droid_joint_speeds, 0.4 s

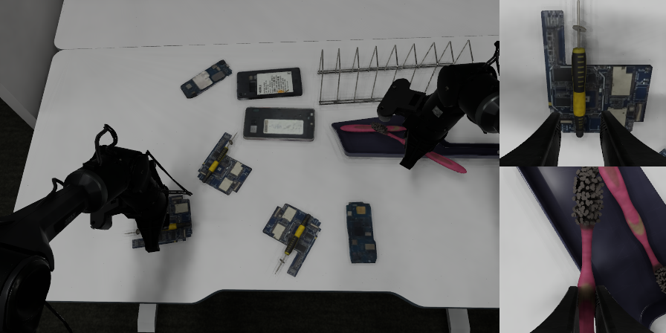R joints 9 116 -80 4 53 -52, 403 -226 75, 9 9 -99, 85 -52 3, 12. L joints -13 96 -47 -1 45 -112, 256 244 61, -1 0 -100, 99 16 -1, 28. Camera -4 4 858, 41 9 -91, 4 -100 -8

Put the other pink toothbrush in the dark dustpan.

[0.01, 0.48, -0.38, 0.07, -0.02, -0.63, 0.96, 0.00, 0.00, 0.00, 0.00, 0.00, 0.00, 0.72]
